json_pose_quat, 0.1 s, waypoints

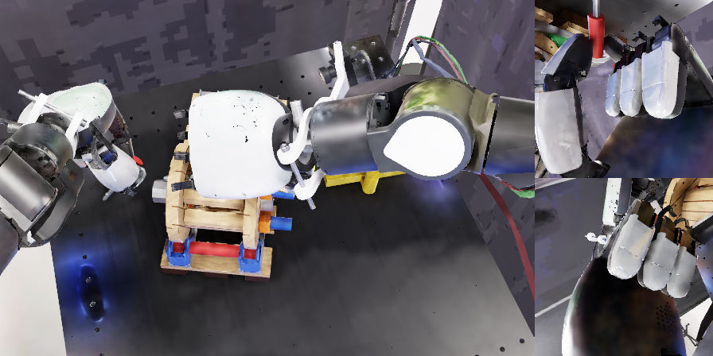R 483 -5 131, 1 0 -100, -38 -93 0, 11, tips 33 88 69, 33 51 73, 25 75 6, 39 75 -6, 52 74 -22. L 572 118 61, -7 -62 -78, 98 12 -18, 11, tips 23 -86 66, 22 -48 68, 23 -72 9, 39 -70 -3, 56 -67 -12. Camera 171 74 698, 47 -14 -87, -29 -96 0
{"right": {"position": [0.483, -0.005, 0.131], "rotation": [0.001, -0.981, 0.193, -0.002], "gripper": 0.011, "thumb": [0.033, 0.088, 0.069], "index": [0.033, 0.051, 0.073], "middle": [0.025, 0.075, 0.006], "ring": [0.039, 0.075, -0.006], "little": [0.052, 0.074, -0.022]}, "left": {"position": [0.572, 0.118, 0.061], "rotation": [0.182, 0.602, 0.728, -0.275], "gripper": 0.011, "thumb": [0.023, -0.086, 0.066], "index": [0.022, -0.048, 0.068], "middle": [0.023, -0.072, 0.009], "ring": [0.039, -0.070, -0.003], "little": [0.056, -0.067, -0.012]}}

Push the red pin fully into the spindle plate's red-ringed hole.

{"right": {"position": [0.482, -0.004, 0.132], "rotation": [0.003, -0.981, 0.195, 0.002], "gripper": 0.000, "index": [0.033, 0.051, 0.074]}, "left": {"position": [0.568, 0.125, 0.073], "rotation": [0.220, 0.514, 0.762, -0.326], "gripper": 0.000, "index": [0.022, -0.047, 0.068]}}
